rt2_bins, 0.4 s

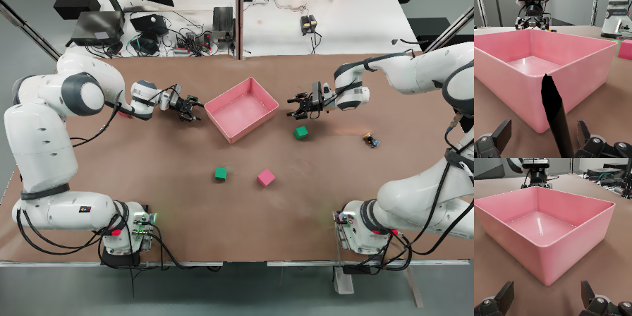R 548 -244 79, 13 89 -44, 99 -15 0, 77. L 545 217 44, -17 -92 -34, -98 18 1, 77. Camera -52 21 935, 35 1 -94, 0 -100 -1

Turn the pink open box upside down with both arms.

0 129 143 115 139 126 128 22 128 129 128 129 127 129 22
